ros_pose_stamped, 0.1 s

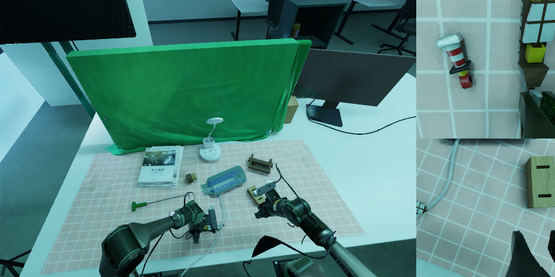R 222 -209 160, 40 15 -91, 36 -93 0, 28. L 190 81 35, 0 2 -100, -100 -3 0, 12. Camera -42 31 916, 66 -4 -75, -8 -100 -2
right_pose: {position: {x: 0.2216, y: -0.2092, z: 0.1604}, orientation: {x: -0.959, y: -0.181, z: -0.214, w: 0.040}}
right_gripper: {position: 0.0279}
left_pose: {position: {x: 0.1900, y: 0.0810, z: 0.0352}, orientation: {x: -0.718, y: 0.696, z: 0.005, w: 0.008}}
left_gripper: {position: 0.0118}

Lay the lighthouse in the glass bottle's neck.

right_pose: {position: {x: 0.2217, y: -0.2092, z: 0.1605}, orientation: {x: -0.959, y: -0.181, z: -0.214, w: 0.040}}
right_gripper: {position: 0.0288}
left_pose: {position: {x: 0.1897, y: 0.0820, z: 0.0372}, orientation: {x: -0.719, y: 0.695, z: 0.006, w: 0.008}}
left_gripper: {position: 0.0129}
